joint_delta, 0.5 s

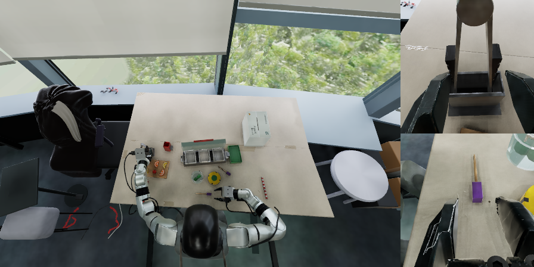R joints -17 -71 42 -16 36 -9 44, 174 -73 39, 0 88 -47, 100 -1 -2, 37. L joints -34 46 12 22 -31 41 -7, 407 340 72, 88 11 -45, 13 -99 0, 51. Camera 62 0 1050, 43 2 -90, 3 -100 -1

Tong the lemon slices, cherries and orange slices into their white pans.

R500500500500500500500499 L489503499513503490495501
